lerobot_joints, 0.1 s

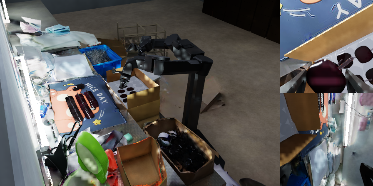R joints -49 62 34 -141 -27 31 80, 374 -238 237, 93 2 -37, 37 -1 93, 99. L joints 106 -14 -109 93 111 54 -58, 518 35 155, 35 3 -94, -35 -92 -16, 57. Camera 914 1482 1116, -28 -78 -56, -94 34 0
{"right_j1.pos": -49.4, "right_j2.pos": 61.9, "right_j3.pos": 33.9, "right_j4.pos": -140.6, "right_j5.pos": -26.7, "right_j6.pos": 30.6, "right_j7.pos": 80.4, "right_grip.pos": 99, "left_j1.pos": 106.1, "left_j2.pos": -14.3, "left_j3.pos": -109.4, "left_j4.pos": 93.2, "left_j5.pos": 110.9, "left_j6.pos": 53.7, "left_j7.pos": -57.9, "left_grip.pos": 57}

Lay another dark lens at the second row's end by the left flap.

{"right_j1.pos": -50.0, "right_j2.pos": 61.7, "right_j3.pos": 34.0, "right_j4.pos": -140.7, "right_j5.pos": -27.4, "right_j6.pos": 30.7, "right_j7.pos": 81.0, "right_grip.pos": 100, "left_j1.pos": 105.7, "left_j2.pos": -10.0, "left_j3.pos": -111.5, "left_j4.pos": 104.3, "left_j5.pos": 113.9, "left_j6.pos": 66.5, "left_j7.pos": -58.6, "left_grip.pos": 54}
